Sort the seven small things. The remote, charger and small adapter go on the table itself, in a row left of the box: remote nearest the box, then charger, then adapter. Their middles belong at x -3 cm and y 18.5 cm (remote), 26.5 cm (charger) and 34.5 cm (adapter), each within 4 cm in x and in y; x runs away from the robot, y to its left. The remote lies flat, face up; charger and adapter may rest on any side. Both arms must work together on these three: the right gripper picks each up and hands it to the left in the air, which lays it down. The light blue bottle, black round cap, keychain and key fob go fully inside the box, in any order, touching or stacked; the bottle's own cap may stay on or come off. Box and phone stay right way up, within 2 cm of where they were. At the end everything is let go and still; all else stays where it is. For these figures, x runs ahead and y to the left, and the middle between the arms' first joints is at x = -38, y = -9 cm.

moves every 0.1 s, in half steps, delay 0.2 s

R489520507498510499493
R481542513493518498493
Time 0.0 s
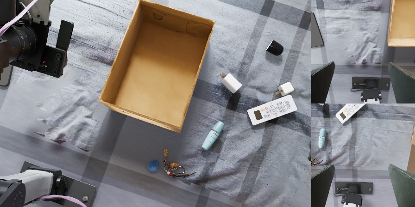C580 R584663257515588546595500469087 L444663304513588546595502469087

R468574527490540494495
R464590536489560490500
R465608540491578482500
R474620544493590475500
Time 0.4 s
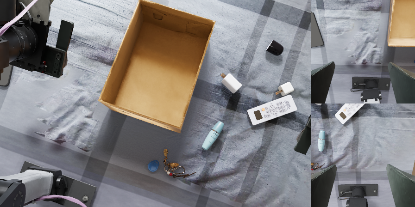C580 R579673261519590539593497462080 L444663304513588546595502469087

R480620542507592465500
R484616543519592456500
R486608543537586451500
R490604548552580445500
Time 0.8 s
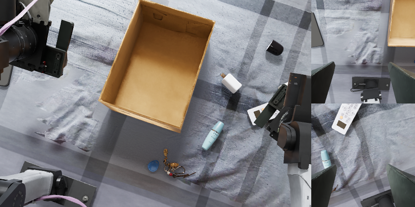C580 R570694269541588525573485434080 L444663304513588546595502469087

R498596548557566450500
R505586550559554456500
R523560540543536468500
R533540524527524478500
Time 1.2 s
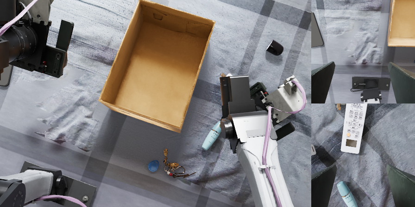C580 R565715278567570524545488411080 L444663304513588546595502469087

R532516510513514486500
R521502503506508490500
R517498502504506491500
R515498500502504493500
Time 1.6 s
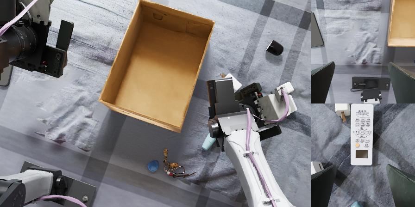C580 R566723282575561526535498406080 L444663304513588546595502469087

R513498501502504493500
R513498501500504494500
R511500501501504496500
R506500500
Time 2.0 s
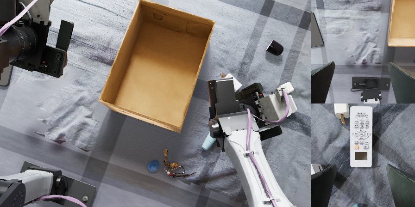C580 R567723282576560526534498406080 L444663304513588546595502469087

hold
hold
hold
hold
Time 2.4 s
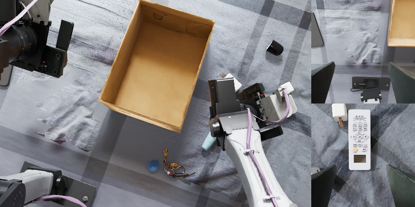C580 R568723282577558525532498405080 L444663304513588546595502469087

R506516507
R516534512
R523550508
R526558497491498498500
R522550496489496499500
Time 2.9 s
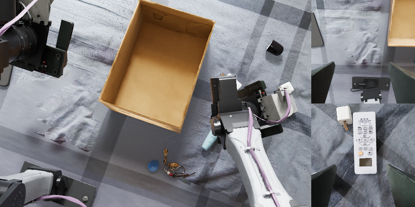C580 R570725285577557527531503405080 L444663304513588546595502469087

R517542493489496499500
R513534495489496499500
R509530496490496501500
R507524494492496500500
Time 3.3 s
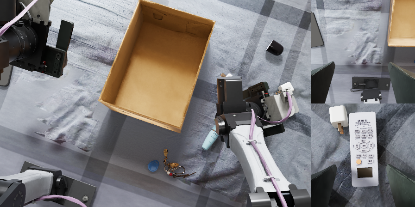C580 R574732286578557525529502404080 L444663304513588546595502469087

R505522495492494500500
R500516494492494502500
R498514492492494502500
R496510493492496502500
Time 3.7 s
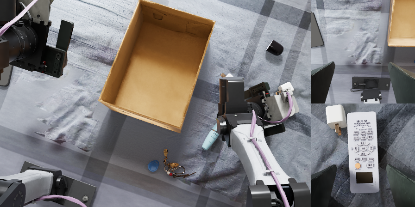C580 R575735286579556525530501404080 L444663304513588546595502469087

R496510493492496502500
R495510495492496502500
R495508495492496502500
R495506495494496502500
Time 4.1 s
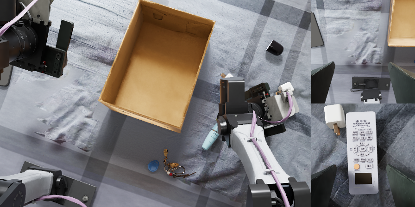C580 R576735286579556525530501405080 L444663304513588546595502469087

R496504499
R498502499
R498502499
hold
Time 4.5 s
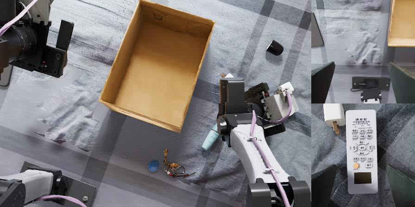C580 R575736286578557525531499405080 L444663304513588546595502469087

hold
R500500500500500500460
R499500498500500500460
R500500500500500500460
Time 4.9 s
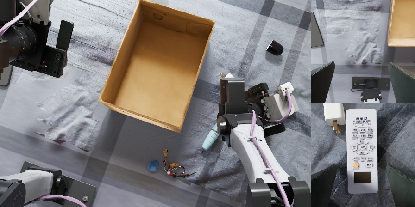C580 R575736286578557525531499405071 L444663304513588546595502469087

R500500500500500500460
R500500500500500500460
R500500500500500500460
hold
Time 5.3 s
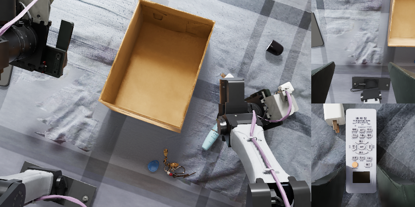C580 R575736286578557525531499405047 L444663304513588546595502469087

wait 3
R499468511506500500490 L508504500498498501483
R499434521513500501490 L515508500496498499483
R477406523514496498490 L518512499493496498490
R455380534521490494490 L523514500491496496500
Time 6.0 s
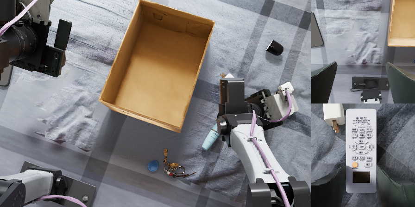C580 R575736285578558524532497405047 L444663304513588546595502469075

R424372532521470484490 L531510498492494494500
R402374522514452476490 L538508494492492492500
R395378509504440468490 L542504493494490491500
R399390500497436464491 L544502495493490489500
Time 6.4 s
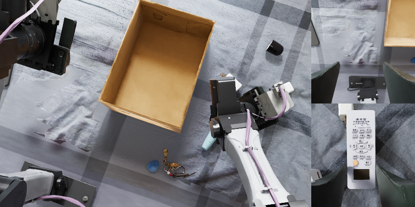C580 R566725286576556533542496409027 L447665305514589542595499470070

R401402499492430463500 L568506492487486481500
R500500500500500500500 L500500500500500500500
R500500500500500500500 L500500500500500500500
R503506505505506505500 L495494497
